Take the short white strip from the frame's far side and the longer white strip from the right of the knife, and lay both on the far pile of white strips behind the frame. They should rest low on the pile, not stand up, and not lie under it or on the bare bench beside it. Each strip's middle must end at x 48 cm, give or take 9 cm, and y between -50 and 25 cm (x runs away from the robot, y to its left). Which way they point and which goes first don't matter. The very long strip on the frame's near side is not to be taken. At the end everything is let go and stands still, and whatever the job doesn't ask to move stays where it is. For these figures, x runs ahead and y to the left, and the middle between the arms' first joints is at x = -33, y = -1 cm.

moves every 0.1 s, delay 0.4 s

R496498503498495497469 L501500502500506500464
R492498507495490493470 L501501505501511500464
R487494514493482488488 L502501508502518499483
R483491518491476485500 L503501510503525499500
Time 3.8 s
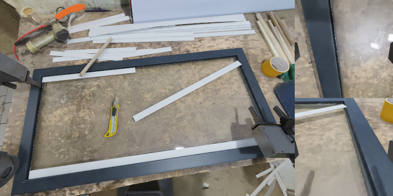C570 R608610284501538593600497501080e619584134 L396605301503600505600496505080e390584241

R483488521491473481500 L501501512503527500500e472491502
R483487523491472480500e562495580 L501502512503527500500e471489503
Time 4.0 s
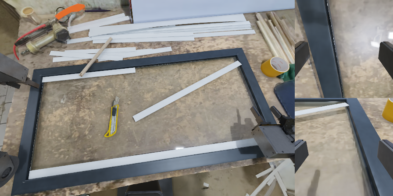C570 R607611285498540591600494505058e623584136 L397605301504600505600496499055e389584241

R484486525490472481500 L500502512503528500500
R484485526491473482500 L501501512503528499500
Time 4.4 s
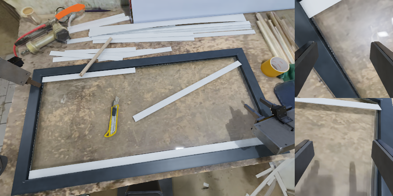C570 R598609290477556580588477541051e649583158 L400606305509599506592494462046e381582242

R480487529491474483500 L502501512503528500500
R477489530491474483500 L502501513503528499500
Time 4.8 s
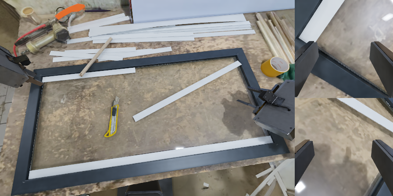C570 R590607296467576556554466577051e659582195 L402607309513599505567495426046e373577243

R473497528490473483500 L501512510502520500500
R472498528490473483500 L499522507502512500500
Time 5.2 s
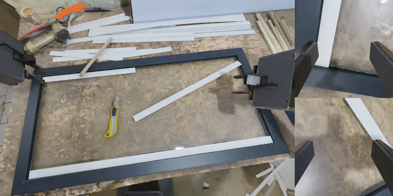C570 R582606305473591530510472595051e648577232 L404608313517599503529498404046e368572247

R480510519493482488500e450486531 L498514501
R482522511495489493500 L498510501
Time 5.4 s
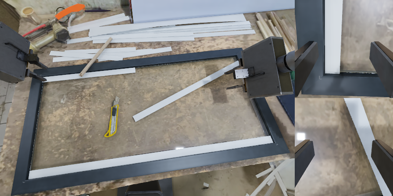C570 R577607310480596518487479597051e640572246 L405610315518598502516500401046e367570247

R493523504497494496500 L498505501
R498518501 L498501501
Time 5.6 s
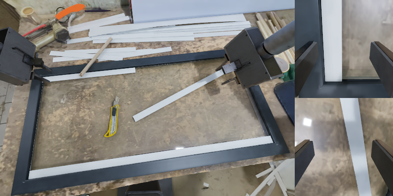C570 R573608314487599509471488595051e632567256 L405614316518598502513500401046e366571246

R501513500e491513492 L499500502
R502510499e490513492 L499500502
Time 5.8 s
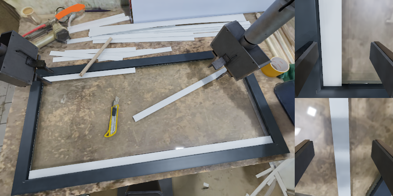C570 R568611319497600502454497589051e620564263 L405617316518598502513499401046e366572245

R498506497 L498500502
L498500502
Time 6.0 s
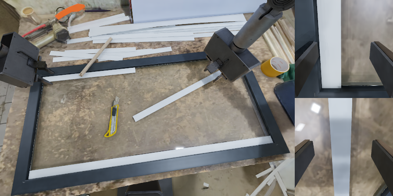C570 R568615319500600500451500587051e618564264 L405618315518598502513499401046e366573245

hold
hold
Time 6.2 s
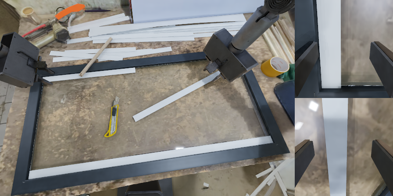C570 R568618320500600501451499587051e616567262 L405618315518598502513499401046e366573245

hold
R501504498 L500506497
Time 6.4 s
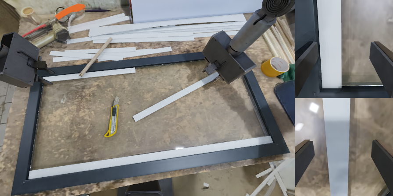C570 R567619319500600501451499587051e615568262 L405618316518598502513499401046e366573245

R502509495 L501512493
R502512496 L501514494
R501512498 L500513497
R501510499e493510493 L500510499
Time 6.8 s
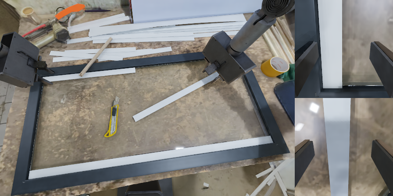C570 R568619319500600501451499587051e615568262 L405618316518598502513500401046e366573245

R501508499e492510493 L500508499
R498505498499501501463 L501504496
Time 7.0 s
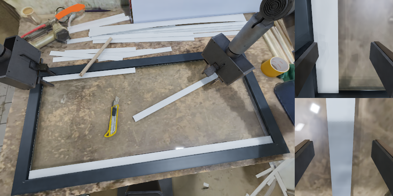C570 R567620318500600500451500587051e615569261 L405620315518598502513500401046e366574243

R499501499500500500463 L501501491
R500500500500500500482 L502501489
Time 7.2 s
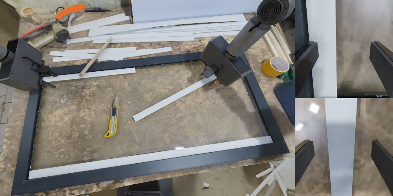C570 R568623318500600501451499587051e615570259 L405623314518598502513500401046e366575242

R501500500500500500491 L502502489
R500500500500500500491 L502502489
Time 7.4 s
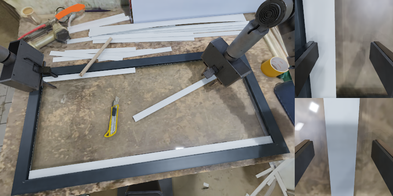C570 R568624318500600501451499587041e614572258 L405624314518598503513500401045e366576242

R500500500500500500491e493505497 L502502489
R500491500e492502499 L502502489
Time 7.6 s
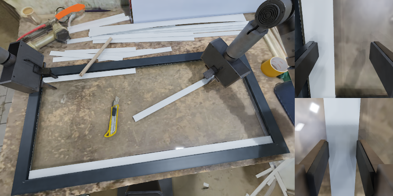C570 R568625318500600501451500587023e614572258 L406624313518598503513501401045e366576241

R498482499 L502501489
R500479501 L501497493
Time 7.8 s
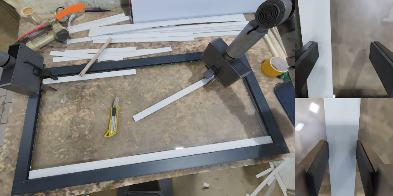C570 R568625318500600501451499587023e614572258 L406624311518598503513501401045e366577239

R501480502 L500492497
R501488502 L498491508499500506500
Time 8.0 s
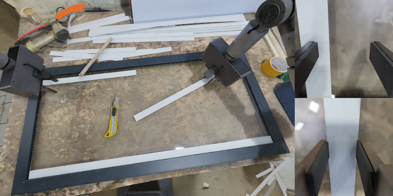C570 R569624318501600501451500587023e613573258 L406624309518598503513501401045e366578238

R501495502e493503499 L497491517499500512500
Re491505497 L499494520499500512500
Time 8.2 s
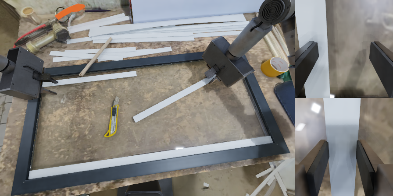C570 R568621317500600500451500587023e612572258 L407624307518598503513500401045e365579237

L500499519499500510500
L501500511500500505500
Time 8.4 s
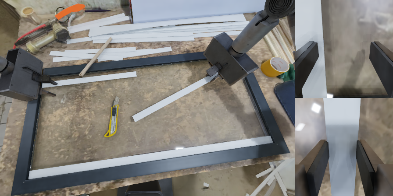C570 R568618318500600500451500587023e612571259 L406624306516599501514499401045e366578238

L502499503
hold
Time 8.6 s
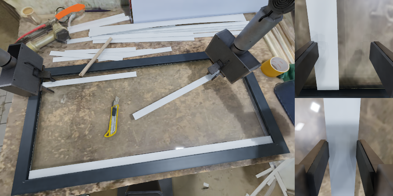C570 R569616319500600501452500587023e611571259 L405622309506600500514499401045e368576243

hold
hold
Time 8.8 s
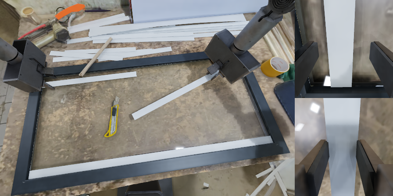C570 R568616318500600501452499587023e610572259 L405622313500600499514499401045e370573247

hold
hold
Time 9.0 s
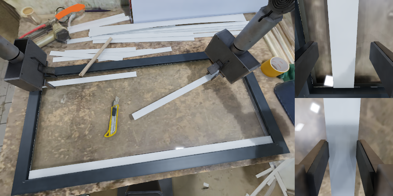C570 R568616318500600501452499587023e610572259 L405622313500600499514499401045e371573247

hold
R503497507501501501490 L500505499
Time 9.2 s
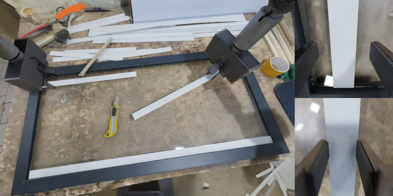C570 R568616318500600501452499587023e610572259 L405622313500600499514499401045e371573247

R506493514503502501490 L500509499
R510490524505504501490 L500509498
R513488532507505502490 L500508499
R518490541511507503490 L500505499500500500469
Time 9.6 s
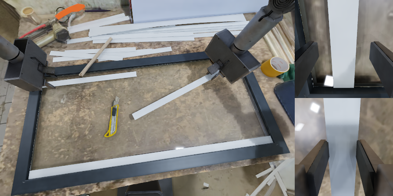C570 R568616319500600501452499587023e610572259 L405622313500600500514500401045e371573247

R521492548514510504490e504500499 L499502499500499500469
R523494550514511504490e502502497 L499501499499500500487
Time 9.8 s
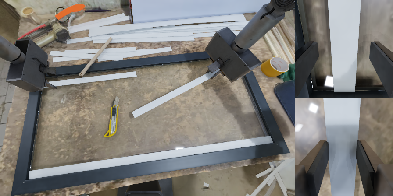C570 R569615321499600503453497588023e610571260 L406624313500600500514500401045e371574247

R521495550514510505490 L500500500499500500492
R523497549514510505490 L500500500500500500492
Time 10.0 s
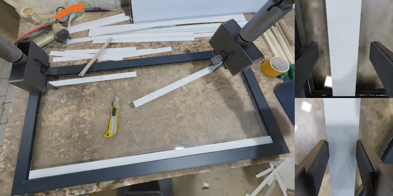C570 R571613329497600509456490589023e611569261 L406625313500600500514500401036e371574246

R524499549513510504490 L500501500500500500492
R522503547511509503490 L501493494
